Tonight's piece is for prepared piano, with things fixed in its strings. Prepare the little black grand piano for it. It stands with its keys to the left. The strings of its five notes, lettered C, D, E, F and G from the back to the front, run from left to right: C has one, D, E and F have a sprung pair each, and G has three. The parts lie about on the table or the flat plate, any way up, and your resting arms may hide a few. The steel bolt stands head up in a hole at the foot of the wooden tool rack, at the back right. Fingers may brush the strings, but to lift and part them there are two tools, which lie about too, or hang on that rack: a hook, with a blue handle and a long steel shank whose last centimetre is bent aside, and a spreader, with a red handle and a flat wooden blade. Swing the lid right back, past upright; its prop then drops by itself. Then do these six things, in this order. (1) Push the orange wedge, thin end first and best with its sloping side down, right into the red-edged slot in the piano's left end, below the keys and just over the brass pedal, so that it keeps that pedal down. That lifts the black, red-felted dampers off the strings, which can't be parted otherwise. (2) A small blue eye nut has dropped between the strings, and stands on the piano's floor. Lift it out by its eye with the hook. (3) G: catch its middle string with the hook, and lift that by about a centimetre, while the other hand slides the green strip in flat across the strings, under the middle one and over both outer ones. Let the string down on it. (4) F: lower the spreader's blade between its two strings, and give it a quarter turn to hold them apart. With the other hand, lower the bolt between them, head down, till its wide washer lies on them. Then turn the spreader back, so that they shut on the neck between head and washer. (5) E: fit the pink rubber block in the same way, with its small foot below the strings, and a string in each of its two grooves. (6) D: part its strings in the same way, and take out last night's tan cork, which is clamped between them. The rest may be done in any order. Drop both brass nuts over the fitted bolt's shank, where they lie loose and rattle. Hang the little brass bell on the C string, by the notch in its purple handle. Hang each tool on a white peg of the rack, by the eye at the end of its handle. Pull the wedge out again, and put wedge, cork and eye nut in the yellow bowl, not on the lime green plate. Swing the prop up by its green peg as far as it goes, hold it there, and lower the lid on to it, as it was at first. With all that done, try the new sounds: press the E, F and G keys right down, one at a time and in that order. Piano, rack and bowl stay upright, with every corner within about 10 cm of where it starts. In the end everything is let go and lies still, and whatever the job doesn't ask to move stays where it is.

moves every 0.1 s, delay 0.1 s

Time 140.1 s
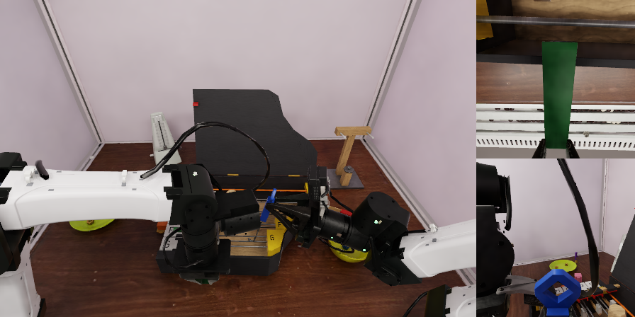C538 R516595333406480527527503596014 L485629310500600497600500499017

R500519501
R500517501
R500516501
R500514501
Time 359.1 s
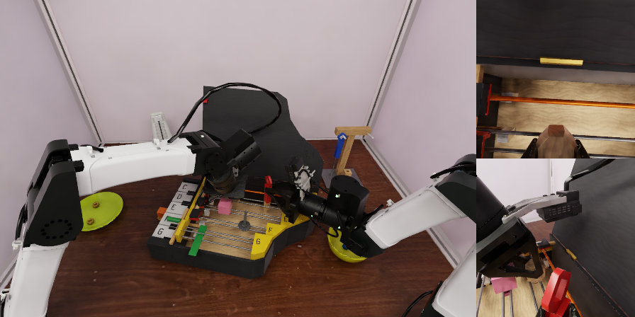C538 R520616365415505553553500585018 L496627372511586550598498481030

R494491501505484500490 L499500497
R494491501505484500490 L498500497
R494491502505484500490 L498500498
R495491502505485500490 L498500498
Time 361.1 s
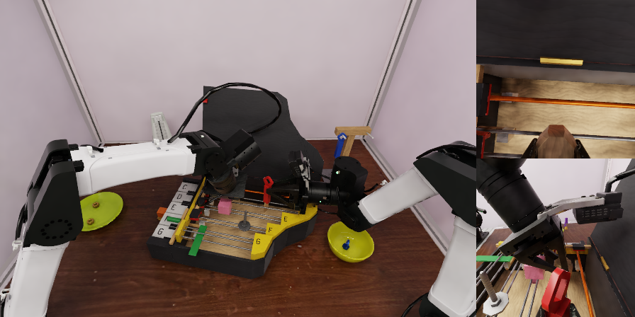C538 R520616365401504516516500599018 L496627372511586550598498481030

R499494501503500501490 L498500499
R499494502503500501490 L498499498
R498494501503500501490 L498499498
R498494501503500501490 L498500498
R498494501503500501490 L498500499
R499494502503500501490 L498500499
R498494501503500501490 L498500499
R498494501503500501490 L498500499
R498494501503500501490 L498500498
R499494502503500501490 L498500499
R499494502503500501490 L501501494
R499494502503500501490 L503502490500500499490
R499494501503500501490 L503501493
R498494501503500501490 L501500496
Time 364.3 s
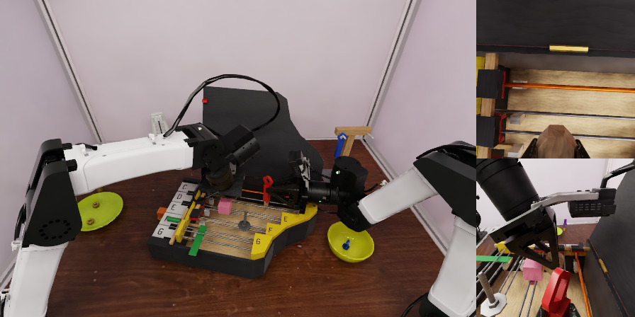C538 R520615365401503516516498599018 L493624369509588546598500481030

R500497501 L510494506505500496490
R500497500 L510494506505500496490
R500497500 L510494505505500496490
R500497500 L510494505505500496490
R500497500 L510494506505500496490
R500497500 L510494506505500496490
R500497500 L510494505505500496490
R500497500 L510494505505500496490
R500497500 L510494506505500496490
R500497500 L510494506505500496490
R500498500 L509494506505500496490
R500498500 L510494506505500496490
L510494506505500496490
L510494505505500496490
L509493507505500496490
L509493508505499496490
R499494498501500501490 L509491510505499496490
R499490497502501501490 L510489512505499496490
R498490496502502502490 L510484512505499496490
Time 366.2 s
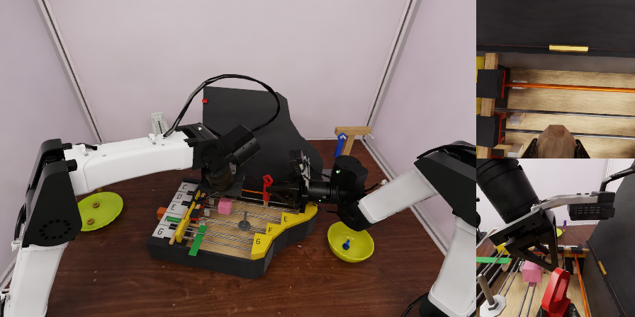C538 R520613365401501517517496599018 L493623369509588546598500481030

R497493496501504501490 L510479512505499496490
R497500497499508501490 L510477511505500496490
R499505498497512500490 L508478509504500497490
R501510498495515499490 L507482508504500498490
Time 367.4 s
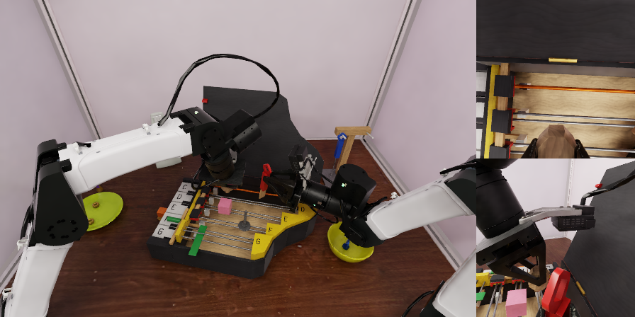C538 R518604364412493548548493587018 L494615369510588546598499480030

R506529500490517496490 L508496509505499497490
R506530501490517495490 L508496510505499497490
R505532501490517495490 L508496510505499497490
R503533503490517495490 L508496510505500497490
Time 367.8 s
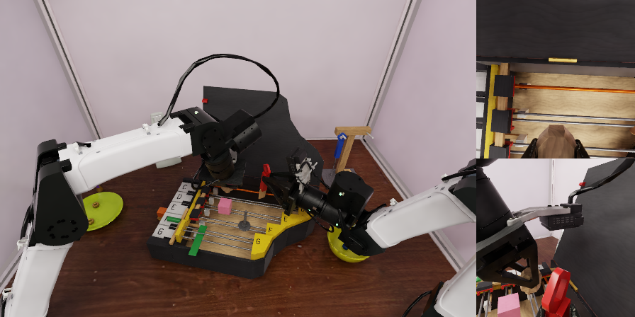C538 R518604364422492562562496578018 L494615369510588546598499480030

R501532505490517494490 L508496510505500497490
R502532504490513494490 L508496510505499497490
R502534504490514493490 L508496509505499497490
R502534504491514493490 L508496509505499497490
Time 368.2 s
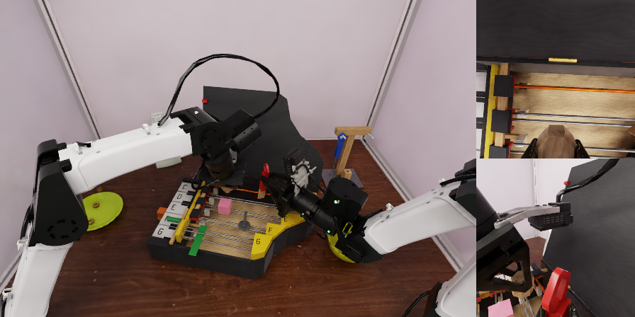C538 R518605365431493572572498569018 L494615369510588546598499480030

R500533502491515494490 L508496510505499497490
R500532501491515494490 L508496510505499497490
R502533502491516493490 L508496510505499497490
R502532502492517493490 L508496510505500497490
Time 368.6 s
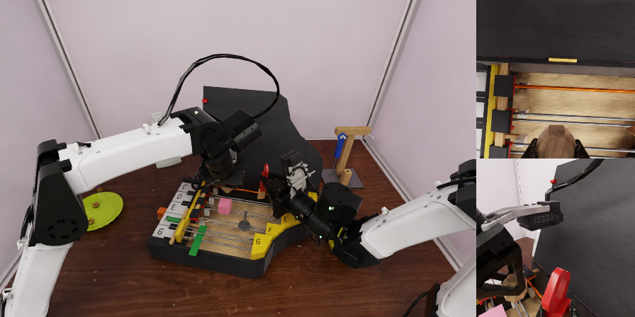C538 R517605364439493579579500561018 L494615369510588546598499480030

R502532503492517493490 L508496510505500497490
R502534502492517493490 L508496509505499497490
R503534502492517492490 L508496509505499497490
R503533501492517492490 L508496509505499497490
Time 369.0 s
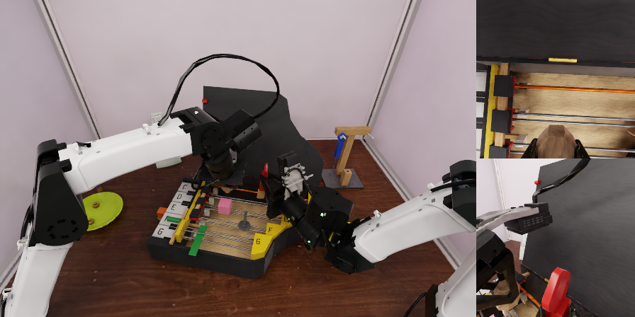C538 R517604365452494587587502548018 L494615369510588546598499480030

R503532501493515491490 L507496510505499497490
R502532501493512491490 L508496510505499497490
R505535501493508490490 L507496510505499497490
R506537500493504489490 L508496510505500497490
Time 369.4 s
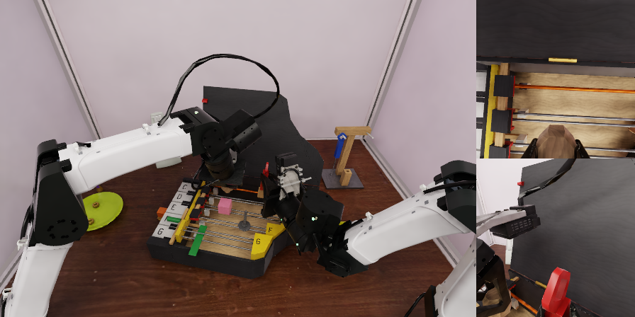C538 R518604365464494593593504536018 L494615369510588546598499480030

R503536498494501489490 L508496510505499497490
R501536498494500490490 L508496509505499497490
R501536497494499490490 L508496509505499497490
R500536497494499489490 L508496510505499497490
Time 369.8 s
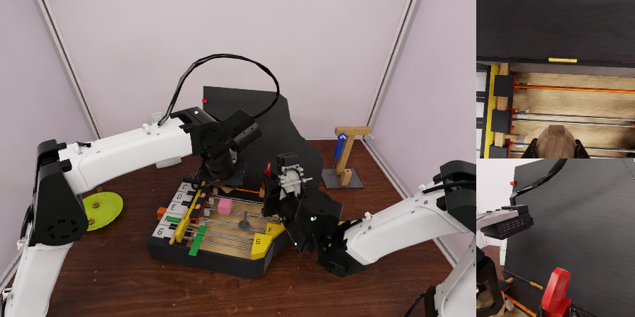C538 R519604366465494594594504535018 L494615369510588546598499480030

R500536497494499490490 L507496510505499497490
R500536497494499490490 L507496510505499497490
R500536497494499490490 L508496510505500497490
R500536497494499490490 L508496509505500497490
R500536497494499490490 L508496509505499497490
R500533497494499490490 L508496509505499497490
R500524497495499492490 L508496510505499497490
R500515498497499495490 L507496510505499497490
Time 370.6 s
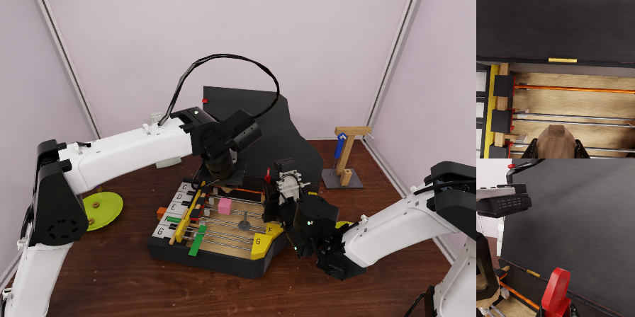C538 R519609365465498594594500535018 L494615369510588546598499480030

R499515498497499495490 L507496510505499497490
R499515498497499495490 L508496510505499497490
R500515498497499495490 L508496509505500497490
R500515498497499495490 L508496509505500497490
R500515498497499495490 L508496510505499497490
R499515498497499495490 L507496510505499497490
R499515498497499495490 L507496510505499497490
R499515498497499495490 L508496509505499497490
R499514498497499495490 L508496509505499497490
R500509498497499495490 L508496509505499497490
R500504498497499495490 L507496510505499497490
R500493499497499495490 L507496510505499497490
R501482500497500495490 L506496509504499498490
R503471500498501495490 L506497508504500498490
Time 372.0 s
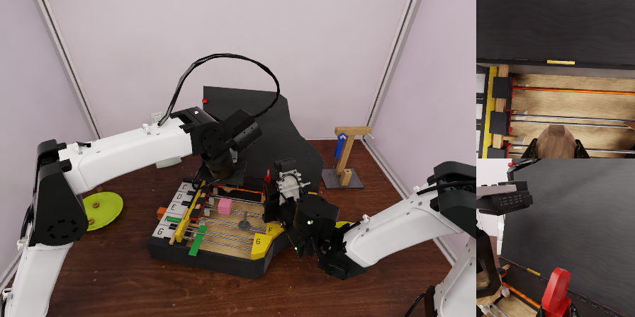C538 R520610365465504594593496535018 L495615370511588547598499480030

R504456500 L505497508504500498490
R518455498502506503490 L505496508504500498490
R532463495502511504490 L505496507504499498490
R544474494502515503490 L505497507504499499490
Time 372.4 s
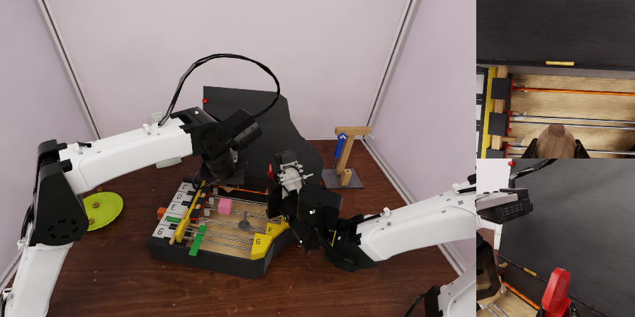C538 R523602364468504594594495533018 L495615370511588547598498480030

R536484494501512502490 L505497507504499499490
R539489496501513502490 L504497507504499499490
R542488498501514502490 L504496508504499499490
R550488498502517503490 L504496508504499499490
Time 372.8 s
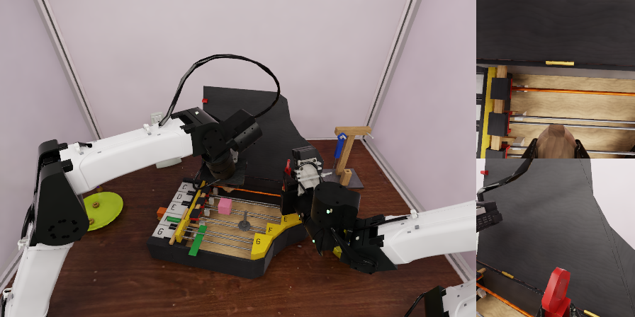C538 R533601363478505597597494522018 L495615370511588547598498480030

R543486499502515503490 L504496508504499498490
R545486502503516504490 L504496507504499498490
R548490505502517503490 L504495507504499498490
R556493507502519502490 L504495507504500498490
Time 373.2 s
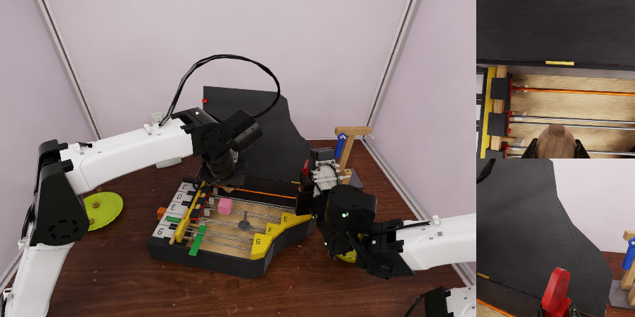C538 R546600362492504600600494508018 L495615370511588547598499480030

R544491505502515503490 L504495507504500498490
R543492507502514503490 L504495507504499498490
R543494510502514503490 L504495507504499498490
R551497514502517502490 L504495506504499498490
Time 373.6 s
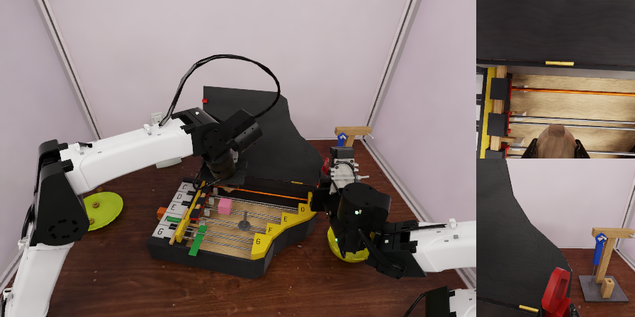C538 R558601365506504600600494494018 L495615370511588547598498480030

R540495510502513502490 L504495507504500499490
R537495511502512503490 L504495507504500499490
R537495514503511503490 L504496507504499499490
R545497519503514503490 L504495507504499498490
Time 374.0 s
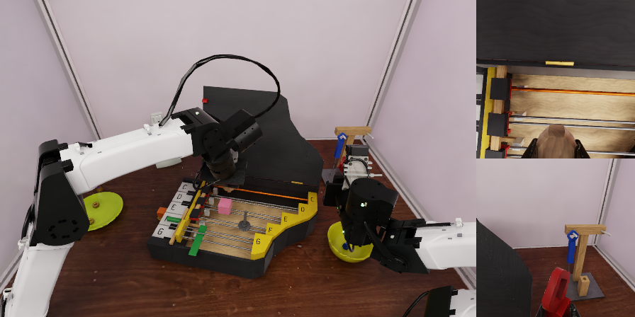C538 R570602370520504598598493481018 L495615370511588547598498480030

R546499524503514503490 L504495507504499498490
R540500526504512503490 L504495507504499499490
R537501527504510503490 L504495507504499499490
R524496520505506503490 L504495507504499498490
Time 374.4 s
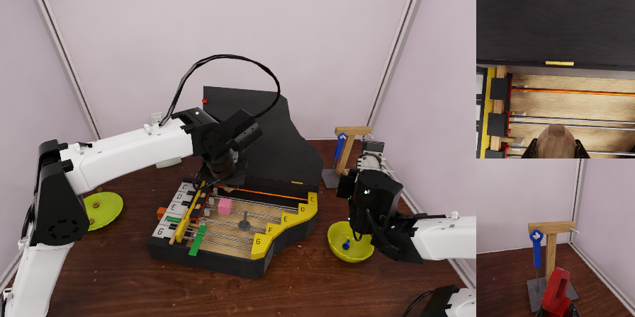C538 R582606376534506594594492467018 L495615370511588547598498480030

R523492521506506503490 L503495508504499498490
R524491524507506503490 L504495507504499499490
R531493530507509503490 L504495507504500499490
R525488525507507503490 L504495507504500499490
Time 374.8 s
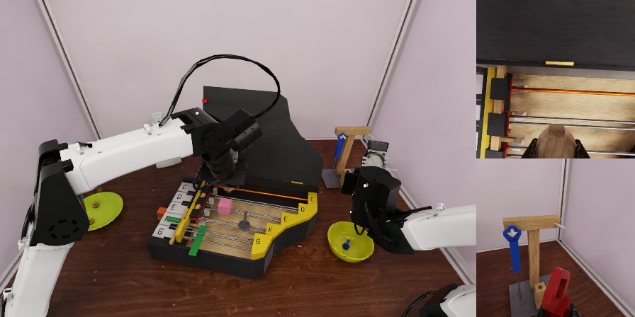C538 R593612383544508590590490457018 L495615370511588547598498480030

R522482527509506504490 L504495508504499498490
R521480528510506503490 L504495507504499498490
R525484532510507503490 L504495507504499498490
R524486527508507502490 L504495507504499498490
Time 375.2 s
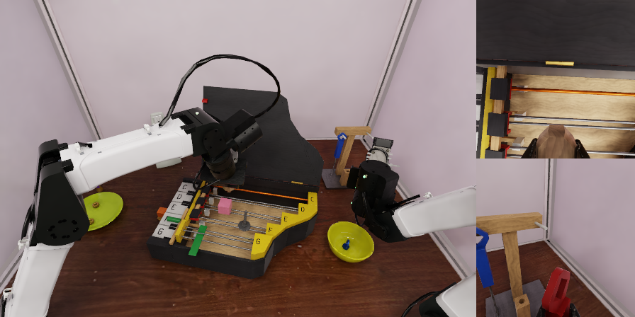C538 R599614389550507586587491451018 L495615370511588547598498480030

R515483525509504502490 L504495507504499499490
R508479525510502502490 L504495507504500499490
R506479525509501502490 L504495507504500499490
R506481523508501501490 L504496507503499499490
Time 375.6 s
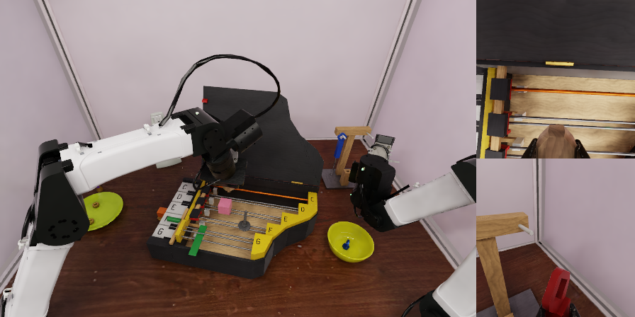C538 R602615396554507584584492447018 L495615370511588547598498481030

R506480519508501501490 L504496507503499499490
R504480516508500501490 L504496506503499499490
R503481515507500501490 L502496506503499499490
R503480515507500501490 L502496505503500499490
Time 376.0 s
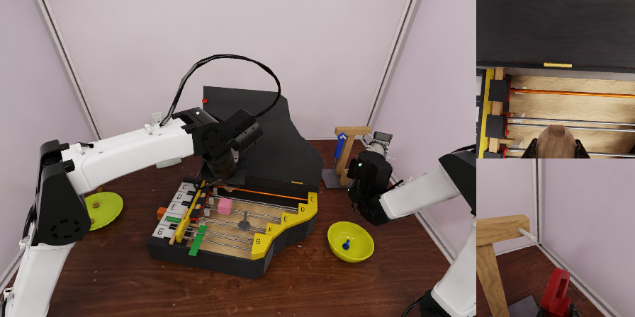C538 R603616398554507584584493447018 L496615370511588547598498481030

R503480516507500501490 L502496505503500499490
R503481516507500501490 L502496505503500499490
R503482513506500500490 L502496505503500499490
R503482510506500500490 L502496505503499499490
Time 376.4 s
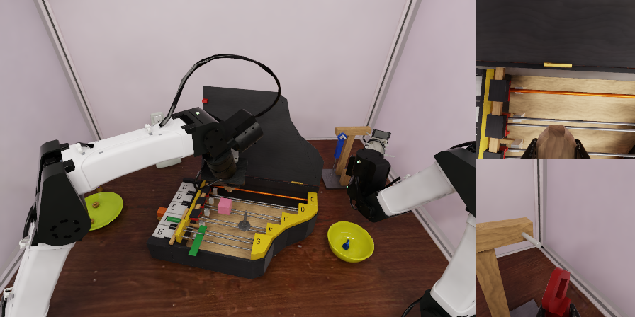C538 R603616401554506584584493446018 L496615370511588547598498481030

R503481508507500500490 L502496505503500499490
R503480508507500501490 L502496505503500499490
R503480508507500501490 L502496505503499499490
R503480507506500500490 L502496505503500499490
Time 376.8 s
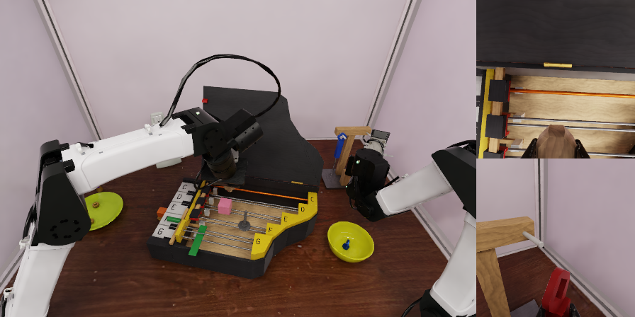C538 R602616401554506584584493447018 L496615370511588547598498481030

R504480507506500500490 L502496505503500499490
R504480507506500500490 L502496505503499499490
R504480507506500500490 L502496505503500499490
R503480507506500500490 L502496505503500499490
R503480507506500500490 L502496505503499499490
R503482506506500501490 L502496505503500499490
R502484504505500501490 L502496505503500499490
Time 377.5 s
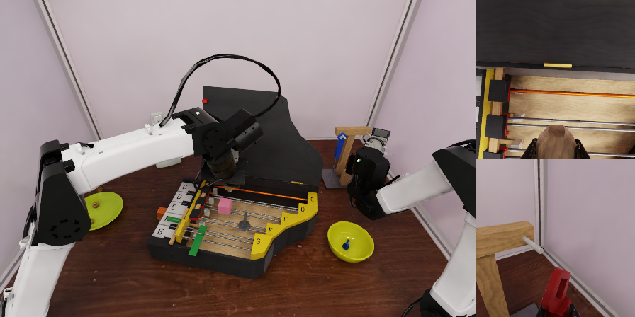C538 R603615402554506584584494446018 L496615370511588547598498481030

R502485504505500501490 L502496505503500499490
R502485504505500500490 L502496505503500499490
R502485504505500500490 L502496505503499499490
R502485504505500501490 L502496504503500499490
R502485504505500501490 L501497503
R502485504505500501490 L501497503
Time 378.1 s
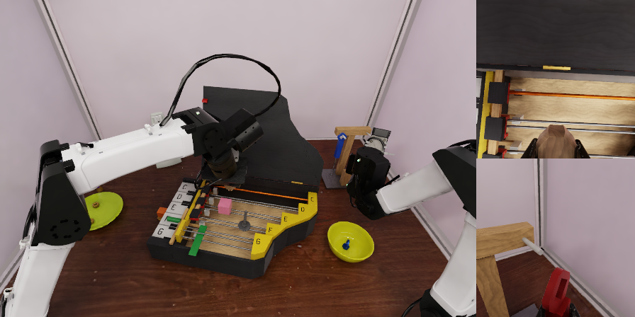C538 R603615402554505584584494446018 L496615371512587548598497481030

R502485504505500500490 L500498502
R502485504505500500490 L499498502
R502485504505500501490 L499498502
R502485504505500501490 L499498501
R502486504505500501490 L499498501
R502486504505500500490 L499499501
R502486504505500500490 L499498501
R502486504505500501490 L499499501
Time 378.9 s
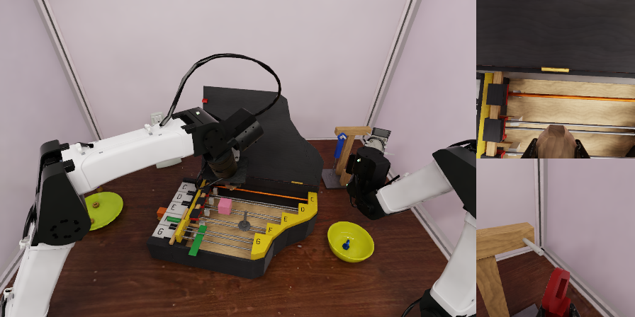C538 R603614402554505584584494446018 L496615371512587549598497481030

R502486504505500501490 L499499501
R502487504504500500490 L499499501
R502487504504500500490 L498499501
R503487504504501500490 L498499501
R502487504504500500490 L499499501
R502487504504500501490 L498499501
R502487504504500501490 L498499501
R502487504504500500490 L498499501
R502487504504501500490 L498499501
R502487504504501500490 L498499501
R502487506504500500490 L498499501
R502488508504500500490
R502489511504500500490
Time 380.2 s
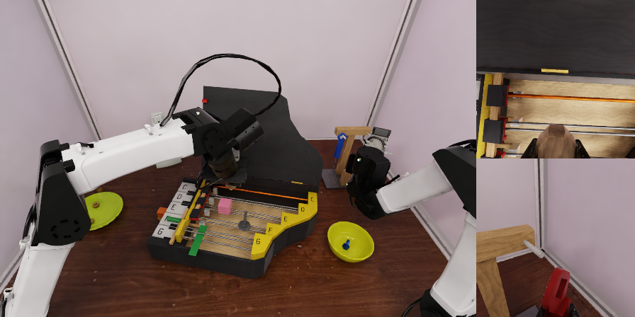C538 R603614402554505584584495446018 L496615371512586549598497480030

R502490513504500500490 L499498500
R502491514504500500490 L500497500
R502490511504500500490 L500497500
R502489510505500500490 L500497500
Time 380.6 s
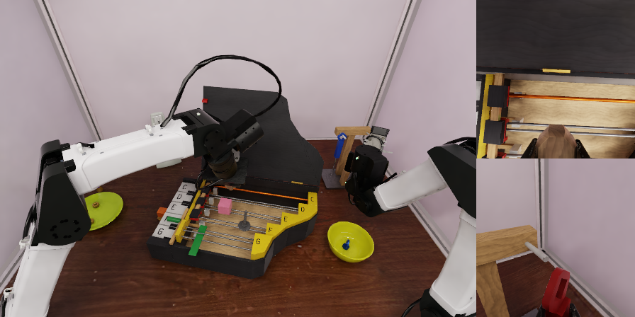C538 R603615405554505584584494446018 L496615372511586549598498480030

R502488510505500500490 L500497500
R502487509505500500490 L500497500
R502487507505500500490 L500497500
R502486505505500500490 L500497500
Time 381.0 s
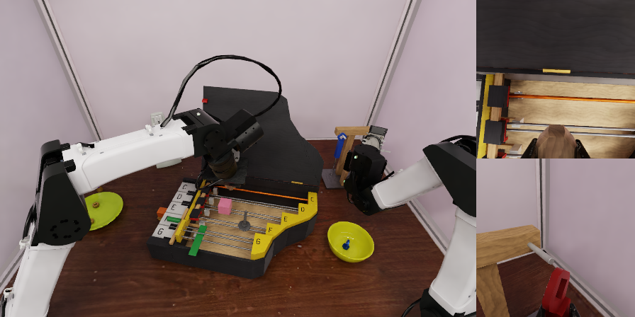C538 R603615406554504584584495446018 L496615372511586549598498480030

R502487505504500500490 L500497500
R502487505504500500490 L500497500
R502488505504500500490 L500497500
R502488504504500500490 L500497500
R502488504504500500490 L500497500
R502488504504500500490 L500497500
R502488504504500500490 L500497500
R502488504504500500490 L500497500
R502489504504500500490 L500497500
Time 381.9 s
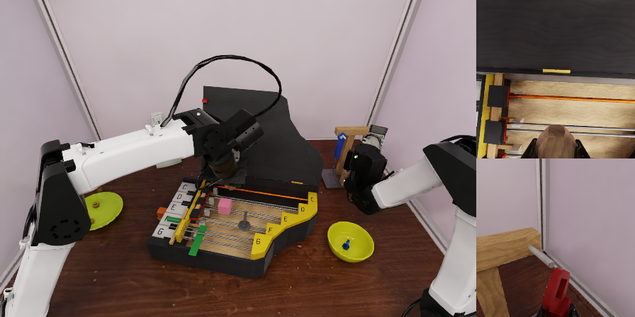C538 R603614407554503584584495446018 L496615372511586549598498480030

R501491503 L500497500
R500495501 L500497499
R500498501 L500497499
L500497500
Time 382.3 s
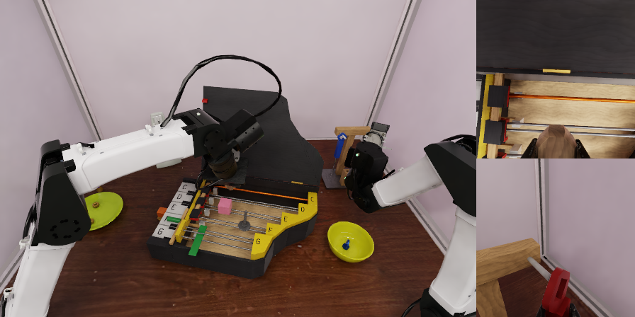C538 R603612407554501584584497446018 L496615372511586549598498480030

L500498500
L500497500
L500497500
R500499502 L500497500
R500500504 L500497500
R500501506 L500497500
R500502506 L500497500
R500502506 L500498500
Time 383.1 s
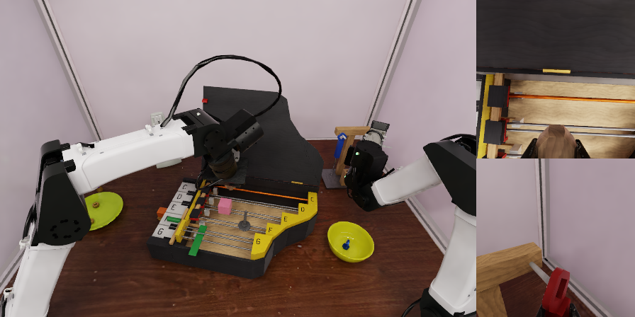C538 R603612409554501584584497446018 L496615372511586549598498480030

R499502507 L500498500
R499502509499501499490 L500498500
R499504510 L500498500
R499504510 L500498500
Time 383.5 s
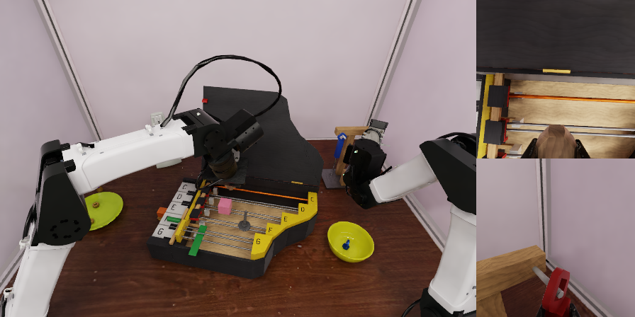C538 R603612412555500584584497445018 L496615372511586549598498480030

R499503508 L500498500
R500503507 L500498500
R500504507 L500498500
R499505506
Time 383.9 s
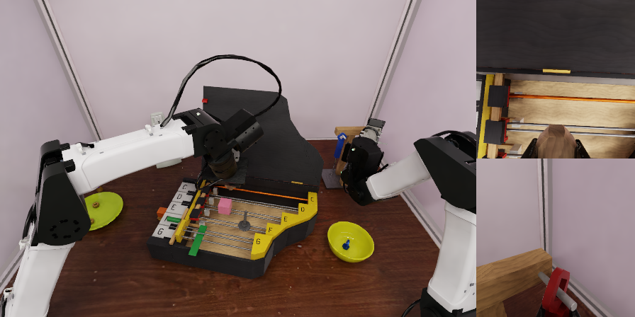C538 R603612414555500583583497445018 L496615372512586549598498480030

R499506504
R499506502
R499505501
R499503501
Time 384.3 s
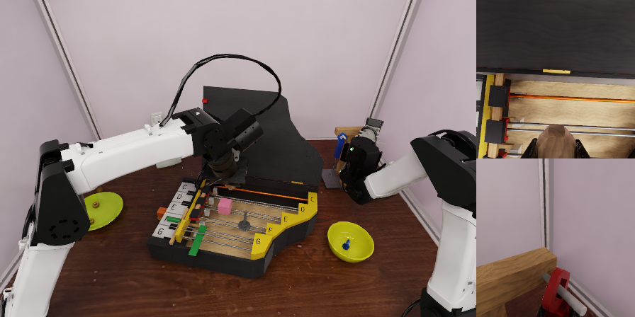C538 R603613415555501583583496445018 L496615372512586549598498480030

R500503501
R500502500
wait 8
R500501500500500500523 L500496496500502497490
R500501500500500500523 L500491492500504494490
R500501500500500500522 L501482484500508488490
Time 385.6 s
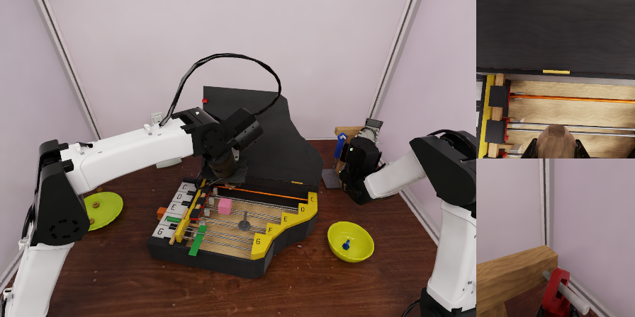C538 R603614415555501584583496445039 L496613371513586550598497480030

L503477478500512483490
R495500495 L506474475499516479490
R490500490 L510474474499518476490
R484500480 L514475475499519476490
